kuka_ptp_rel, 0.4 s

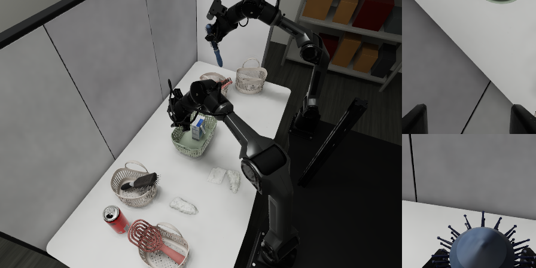R joints 12 101 -119 -18 64 0, 475 -291 381, 75 -13 -65, 5 -97 25, 40. L joints -31 110 -111 17 63 98, 453 89 273, 56 -5 -83, -58 69 -44, 49. Camera 137 558 897, 25 -56 -79, -91 -41 0

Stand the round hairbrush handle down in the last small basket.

R: PTP_REL {A1 -3.93, A2 -1.34, A3 5.62, A4 -0.54, A5 0.35, A6 -2.25}
R: GRIP(0.0)
L: PTP_REL {A1 4.71, A2 0.69, A3 -2.30, A4 -3.59, A5 -0.03, A6 -1.98}
L: GRIP(50.0)
